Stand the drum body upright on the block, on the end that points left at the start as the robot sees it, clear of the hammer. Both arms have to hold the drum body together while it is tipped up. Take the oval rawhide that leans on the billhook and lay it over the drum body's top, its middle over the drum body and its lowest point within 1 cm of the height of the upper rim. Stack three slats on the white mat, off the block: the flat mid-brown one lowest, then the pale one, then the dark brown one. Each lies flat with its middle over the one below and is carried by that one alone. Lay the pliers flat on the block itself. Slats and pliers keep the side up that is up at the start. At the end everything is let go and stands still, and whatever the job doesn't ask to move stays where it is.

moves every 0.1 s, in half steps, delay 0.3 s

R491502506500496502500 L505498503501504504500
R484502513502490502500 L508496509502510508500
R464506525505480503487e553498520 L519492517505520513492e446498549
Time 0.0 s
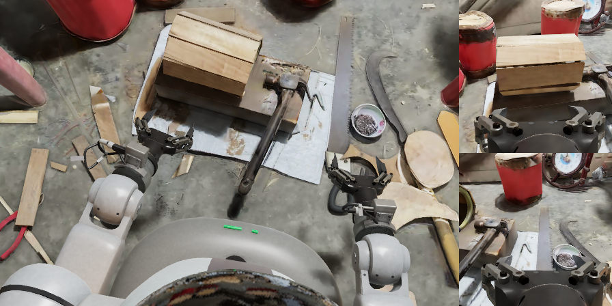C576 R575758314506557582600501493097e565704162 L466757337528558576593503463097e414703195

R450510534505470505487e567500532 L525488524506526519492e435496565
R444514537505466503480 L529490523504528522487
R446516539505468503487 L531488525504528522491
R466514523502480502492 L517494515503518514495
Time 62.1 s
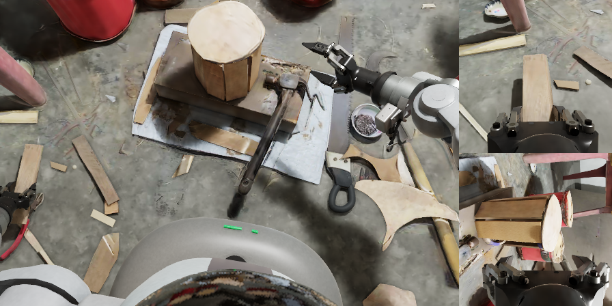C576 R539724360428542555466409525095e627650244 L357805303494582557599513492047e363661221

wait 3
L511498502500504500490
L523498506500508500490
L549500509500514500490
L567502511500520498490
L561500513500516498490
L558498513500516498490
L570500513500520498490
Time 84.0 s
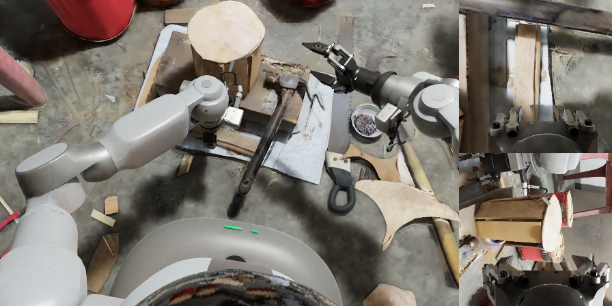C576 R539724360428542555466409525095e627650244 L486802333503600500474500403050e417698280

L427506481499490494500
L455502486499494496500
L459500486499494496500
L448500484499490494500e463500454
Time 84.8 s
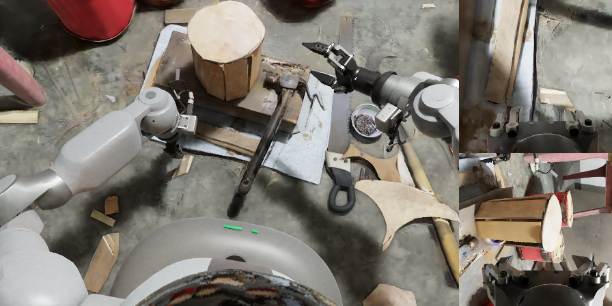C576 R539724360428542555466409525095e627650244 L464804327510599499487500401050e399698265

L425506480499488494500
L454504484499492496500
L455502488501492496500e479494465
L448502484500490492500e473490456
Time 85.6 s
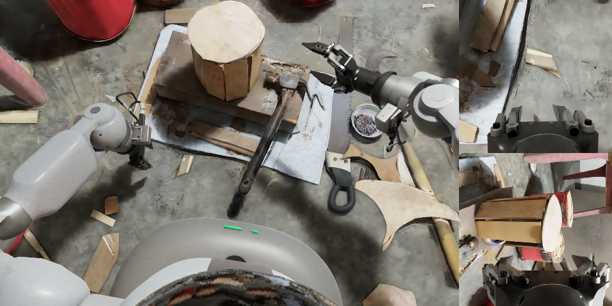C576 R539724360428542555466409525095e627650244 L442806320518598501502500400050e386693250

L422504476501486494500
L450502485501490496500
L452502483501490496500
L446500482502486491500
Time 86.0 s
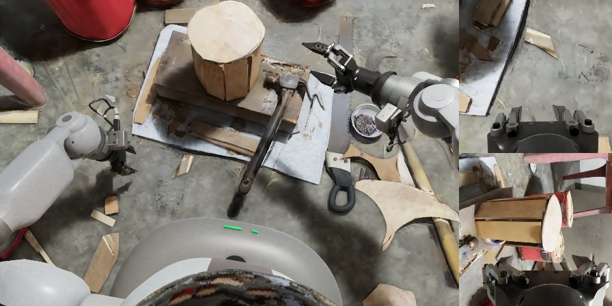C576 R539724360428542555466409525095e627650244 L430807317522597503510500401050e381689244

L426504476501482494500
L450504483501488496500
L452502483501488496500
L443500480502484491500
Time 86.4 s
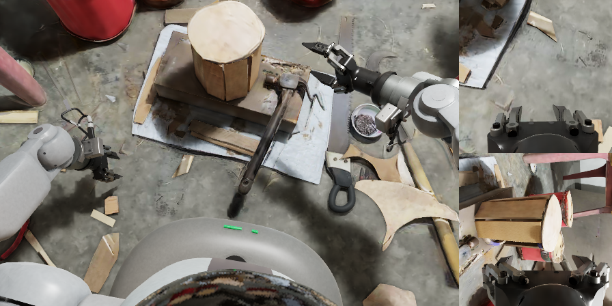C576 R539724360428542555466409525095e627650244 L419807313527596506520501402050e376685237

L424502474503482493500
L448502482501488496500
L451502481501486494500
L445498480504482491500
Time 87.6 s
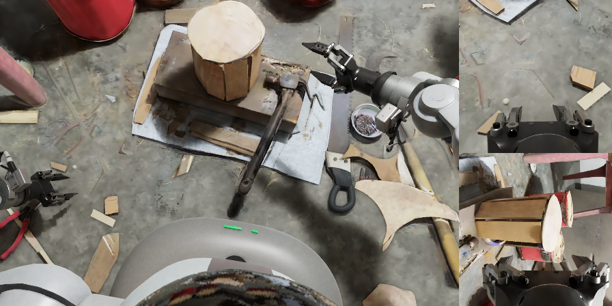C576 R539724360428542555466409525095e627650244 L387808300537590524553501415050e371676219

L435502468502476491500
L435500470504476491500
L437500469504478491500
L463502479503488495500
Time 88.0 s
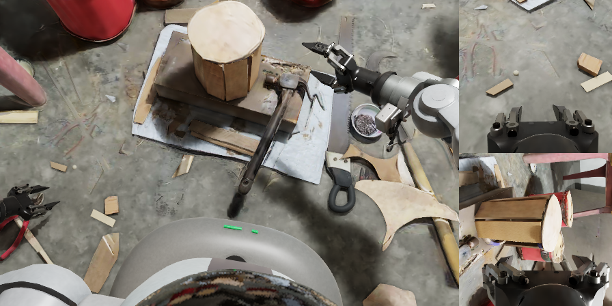C576 R539724360428542555466409525095e627650244 L374808294539586534567499425050e372677214

L471502487503490495500
L472498491505488493500
L465500486503486495500
L474500491501490496500
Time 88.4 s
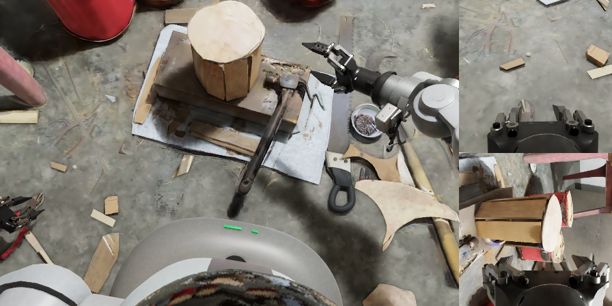C576 R539724360428542555466409525095e627650244 L364808288539583541575497434050e374678212

L481498498503492495500
L484498501504494497500
L491500498
L493498503502496498500
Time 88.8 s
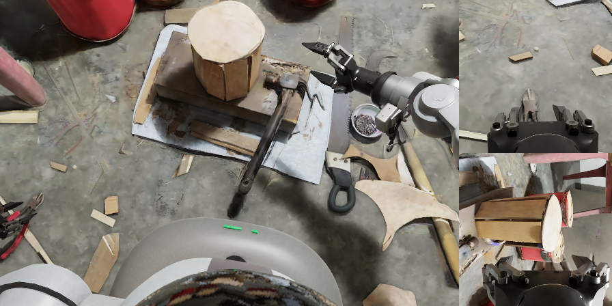C576 R539724360428542555466409525095e627650244 L358808285538581545580495440050e375680212

L493496503504496497500
L488498500504494497500
L487498498502494498500
L494498501
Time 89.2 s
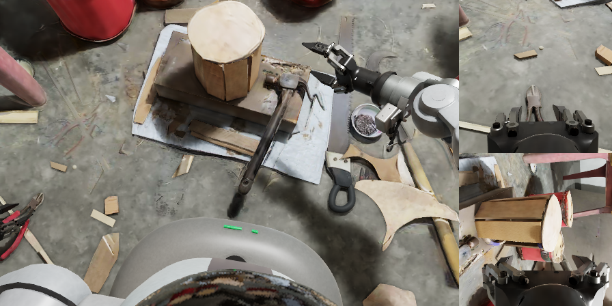C576 R539724360428542555466409525095e627650244 L356808284538580547582495443050e376681213

L501498506
L503498506
L503498506
L503498506
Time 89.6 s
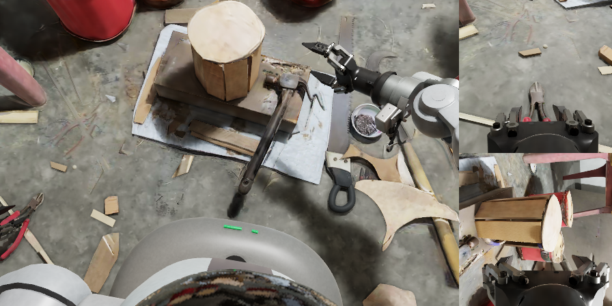C576 R539724360428542555466409525095e627650244 L354808283537579548583494445050e377682213

L503498506
L501498504
L501498504
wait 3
L500508502502502500500
L502516500
L501534494
L500546490500502500500
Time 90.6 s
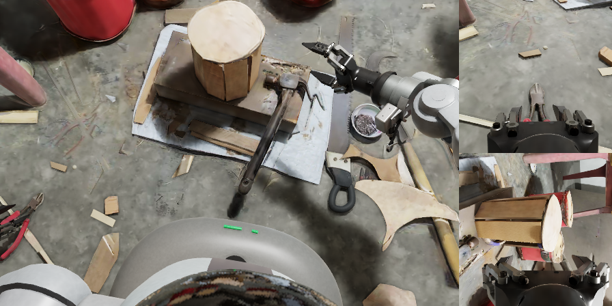C576 R539724360428542555466409525095e627650244 L354808285538579549583495445050e377683214

L499536494
L494526489
L496516489
L499510494
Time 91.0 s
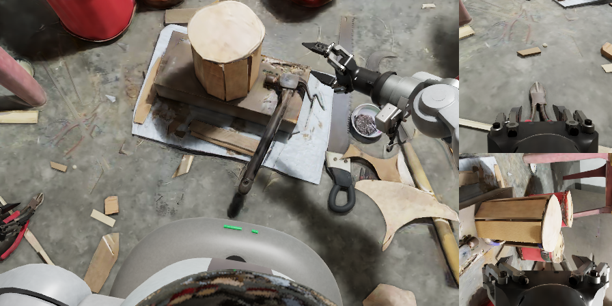C576 R539724360428542555466409525095e627650244 L355814286539577550582496443050e380688220

L499506494498500500460
L501502494498500500460
L501502494498500500461
L499502496498500500467
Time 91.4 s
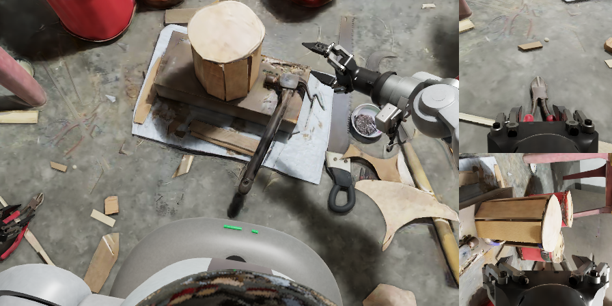C576 R539724360428542555466409525095e627650244 L354816285538578550583496444045e381691225

L499502496498500500467
L497502496498500500467
L499492496
L499482496
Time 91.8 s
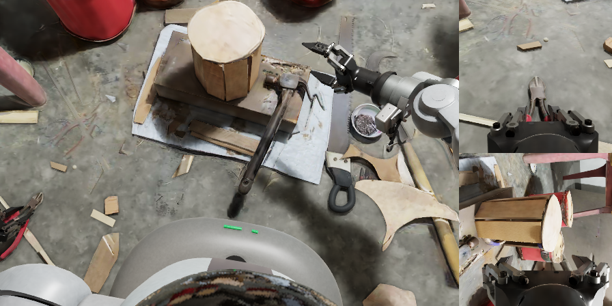C576 R539724360428542555466409525095e627650244 L354816285538578550583495444034e381690223

L500458500
L500438510
L502446512
L507462513
L504480511
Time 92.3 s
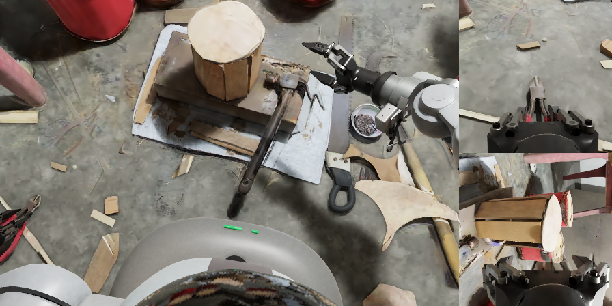C576 R539724360428542555466409525095e627650244 L354812283538579548583494445034e379686217

L500490508
L499494506
L499494506
L499494506
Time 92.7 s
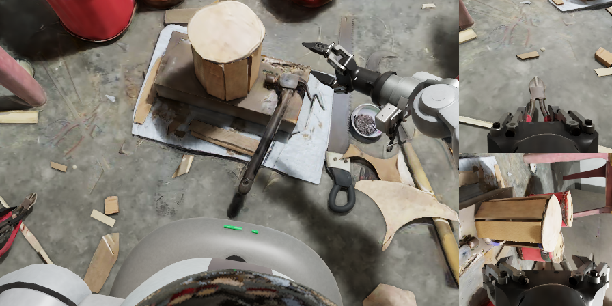C576 R539724360428542555466409525095e627650244 L354806283538579549583495444034e376681211

L499494506
L499496504
hold
hold
hold
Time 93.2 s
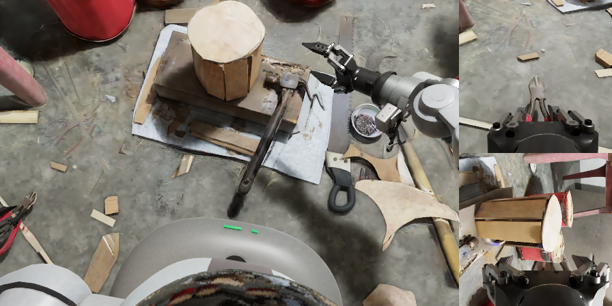C576 R539724360428542555466409525095e627650244 L354806284538578549583495444034e376680211

L508494509500498500490
L513488516500496500490
L531476533502494500490
L543468545502490498490
L544470538502494498490
L544470538502494498490
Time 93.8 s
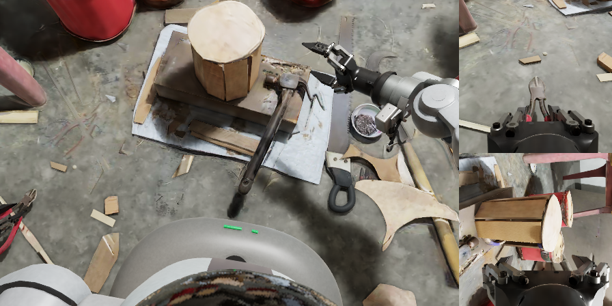C576 R539724360428542555466409525095e627650244 L355804286536579550584495446034e375678209

L545468542500490498490
L553462551502490498490
L540472537
L539476535502496498490
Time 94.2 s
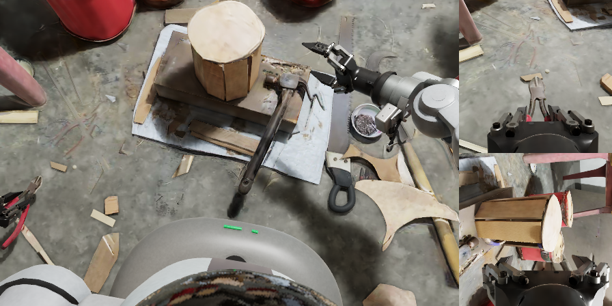C576 R539724360428542555466409525095e627650244 L362798294533579552588495453034e374674203

L540476539500490498490
L553466551502490498490
L538474538
L540480537502498500490
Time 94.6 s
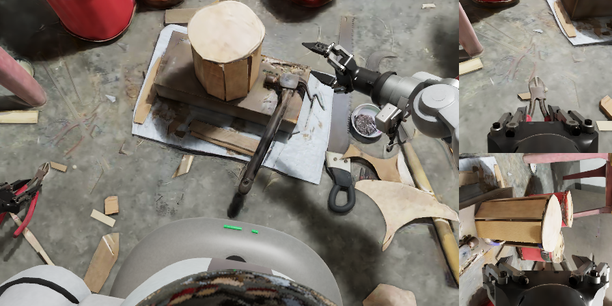C576 R539724360428542555466409525095e627650244 L369793302530579554591494458034e375673200

L543484543500494500490
L558476556502494498490
L542482541
L542486539502498498490
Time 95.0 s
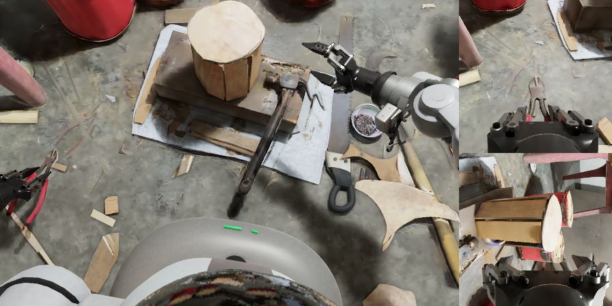C576 R539724360428542555466409525095e627650244 L377788310527579555593494463034e376673199

L547492544500496498490
L562484557504496497490
L544488540
L544492536
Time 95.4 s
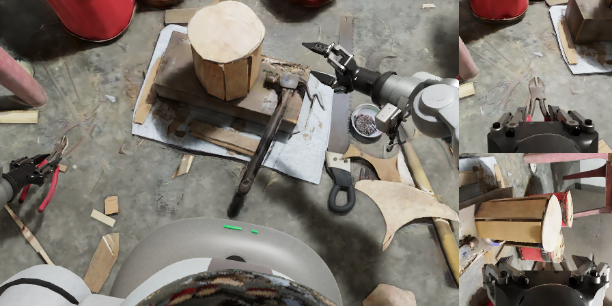C576 R539724360428542555466409525095e627650244 L384785318525579556594494466034e377676201

L547496544500498500490
L560490558502498498490
L544492540e497512527
L542494537e496508531
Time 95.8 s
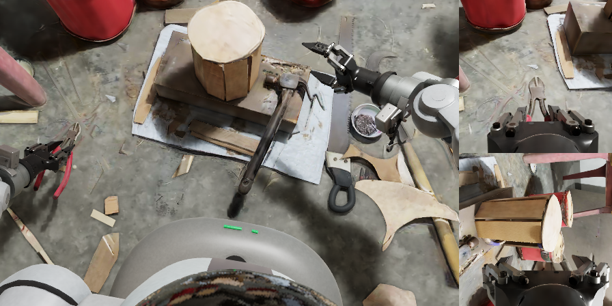C576 R539724360428542555466409525095e627650244 L393784327524579557595494469034e379681204

L547498544500500502490
L562494555
L544494540
L540498537500500498490e499510537
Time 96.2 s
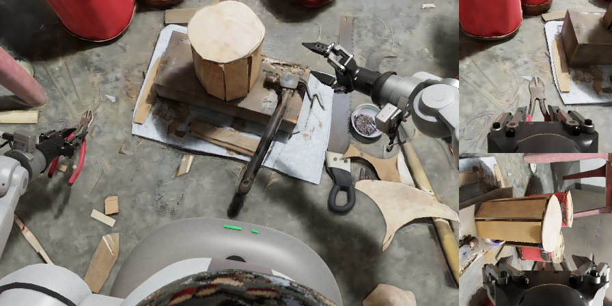C576 R539724360428542555466409525095e627650244 L401783335524578557595493470034e379685210

L548502546e501512547
L557498554
L538498538
L537502536500498500490
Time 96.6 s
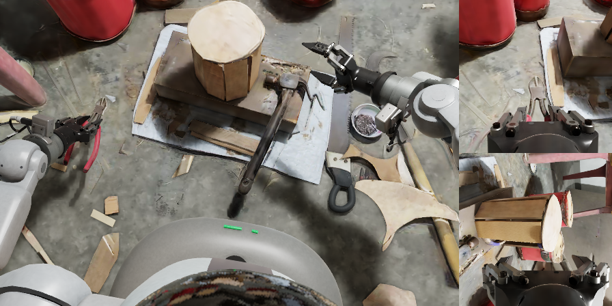C576 R539724360428542555466409525095e627650244 L410782344524578557595493471034e381689217

L545504544e507512549
L562500555e507510560
L536500538
L537502536
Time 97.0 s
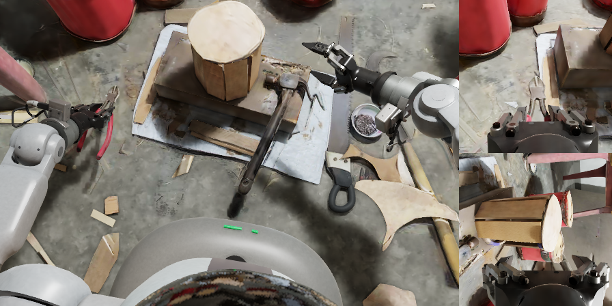C576 R539724360428542555466409525095e627650244 L418782353523579557596493472034e384693225

L547506542
L560500556e518512560
L538500539e501496549
L535502536
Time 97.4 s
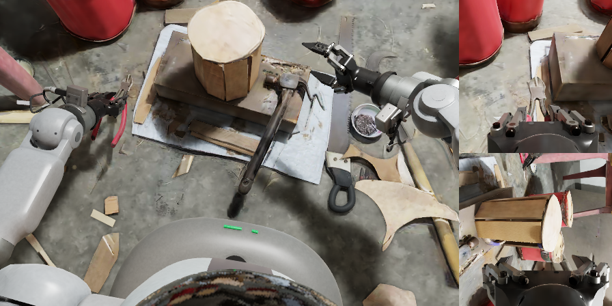C576 R539724360428542555466409525095e627650244 L427783361523579557596493472034e386695234

L543504545
L558500556
L538500539e511498547
L538500538e507492548
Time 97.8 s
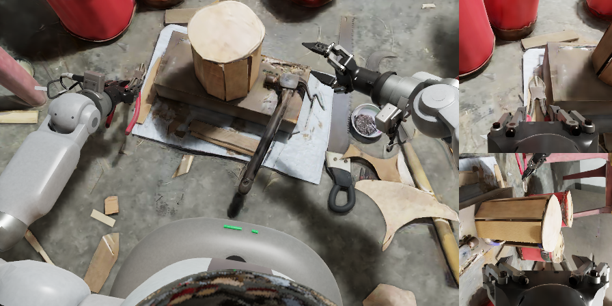C576 R539724360428542555466409525095e627650244 L435783370523579557596493472034e389697244

L541504545
L557500554
L539500535
L535502536e519494545
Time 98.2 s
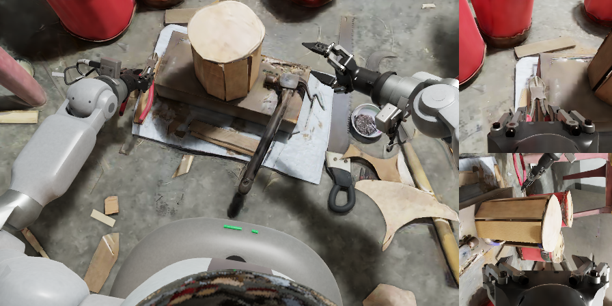C576 R539724360428542555466409525095e627650244 L444784378523579557596493472034e394698254

L544504547e525490556
L549498552
L536498540
L528510527
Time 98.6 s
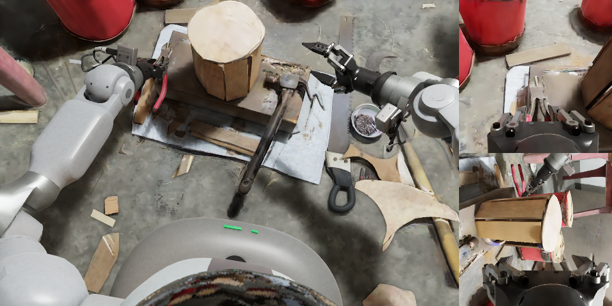C576 R539724360428542555466409525095e627650244 L453784386523579557596492472034e401700263

L523518522e516492531
L522518518e510488531
L513512516
L509508515
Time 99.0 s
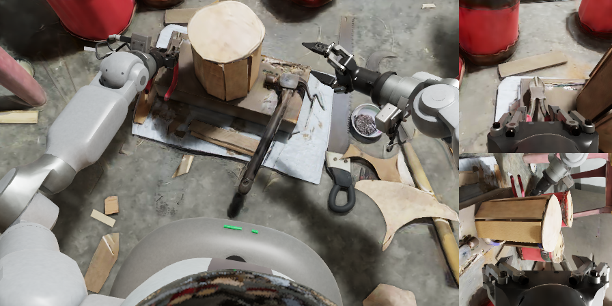C576 R539724360428542555466409525095e627650244 L460785393523578557596492472034e407699270

L512504510
L510504508
L507508507e499490515
L507510505e497488515
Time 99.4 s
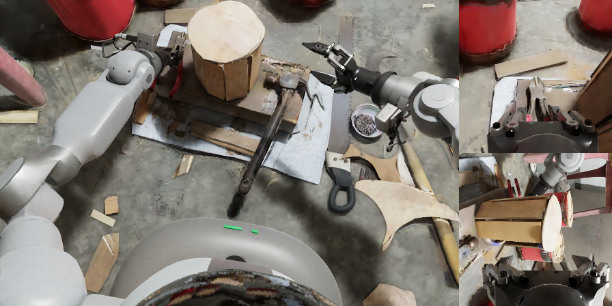C576 R539724360428542555466409525095e627650244 L461789395523579557596493472034e409698275

L501508504
L499504506
L501502504
L501500504502498502516
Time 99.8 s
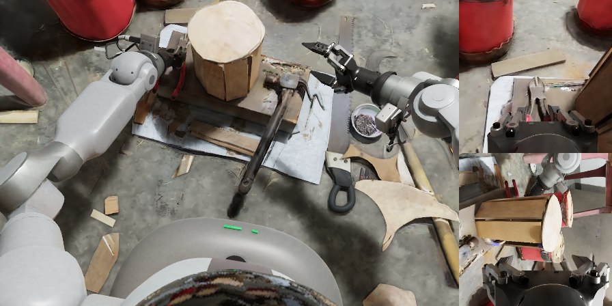C576 R539724360428542555466409525095e627650244 L463791396524578557595492471034e409697276

L503500504502500502516
L506500501500500500514e495492507
L506502499500500500505e495492507
hold
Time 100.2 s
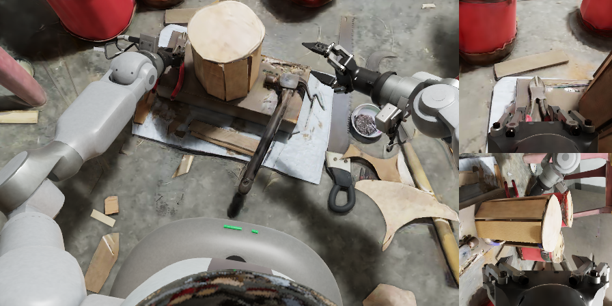C576 R539724360428542555466409525095e627650244 L462791397522578558596493472039e409697277

hold
hold
hold
hold
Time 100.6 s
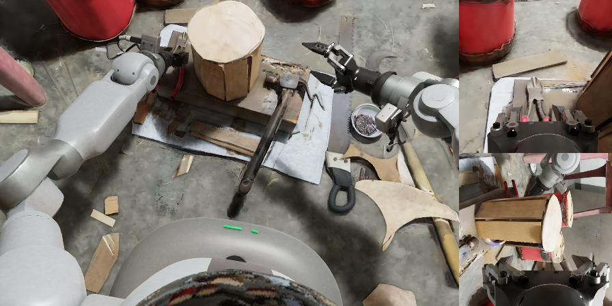C576 R539724360428542555466409525095e627650244 L463791397523578558596493472048e409696278

hold
hold
L498488500502500500500
L498476500504500499500
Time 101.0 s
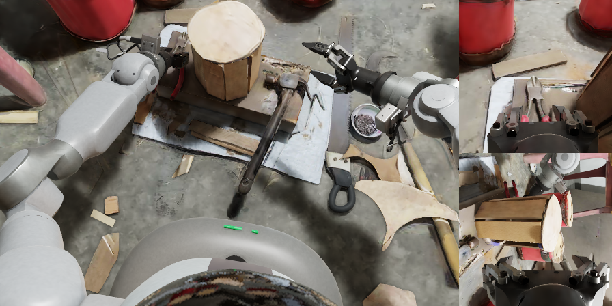C576 R539724360428542555466409525095e627650244 L463791396523578558596493472048e409696278

L490452492512500500505
L481434483516500499505
L464452470514500499518
L455472466512500498515
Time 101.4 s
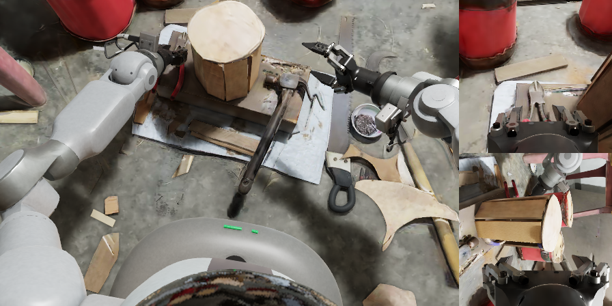C576 R539724360428542555466409525095e627650244 L462787397522576561596494472049e406695276

L447490457508500498510e439476457
L464492470e459480475
L466492472506500501516
L456492464508500498515
